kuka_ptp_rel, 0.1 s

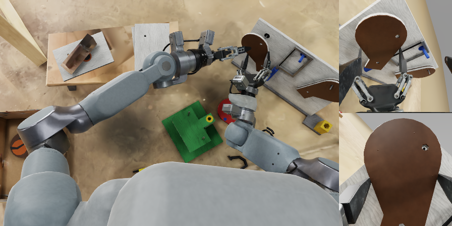R joints -43 65 -48 56 9 6 74, 548 -225 188, 98 -15 11, -18 -64 75, 85. L joints 33 -65 30 -79 -100 19 2, 520 -148 268, 42 -85 -33, -20 -44 88, 101. Camera 103 41 1190, 20 2 -98, 11 -99 0

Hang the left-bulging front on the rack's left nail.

R: PTP_REL {A1 -0.46, A2 0.39, A3 1.62, A4 -0.64, A5 -0.94, A6 0.24, A7 -0.91}
R: GRIP(44.5)
L: GRIP(101.3)
